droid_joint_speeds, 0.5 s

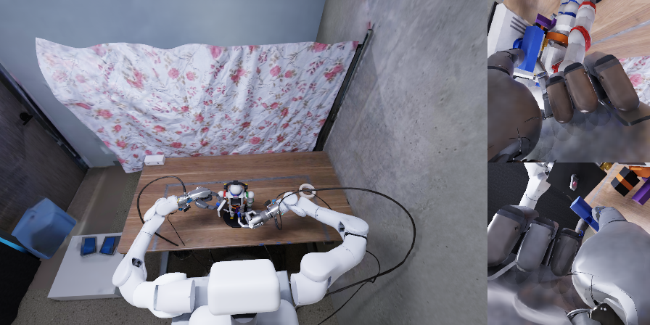R joints 12 -67 -98 -106 -127 -22 -60, 408 -6 209, 48 85 -20, 85 -51 -11, 13, tips -41 -144 233, -42 -168 237, -20 -140 138, -1 -142 133, 16 -149 128. L joints 41 56 21 -91 -10 -40 -37, 459 112 250, -30 -63 -72, 90 -44 1, 9, tips -79 152 209, -80 176 215, -43 152 124, -25 150 119, -8 162 111. Camera -118 13 1284, 65 -4 -76, -6 -100 1

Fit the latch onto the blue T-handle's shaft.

[0.00, 0.09, -0.10, 0.03, -0.21, -0.35, 0.33, 1.00, 0.000, 0.000, 0.000, 0.000, 0.000, 0.000, 0.000, 0.000, 0.000, 0.000, 0.000, 0.000, 0.000, 0.000, 0.000, 0.00, 0.00, 0.00, 0.00, 0.00, 0.00, 0.00, 1.00, 0.000, 0.000, 0.000, 0.000, 0.000, 0.000, 0.000, 0.000, 0.000, 0.000, 0.000, 0.000, 0.000, 0.000, 0.000]
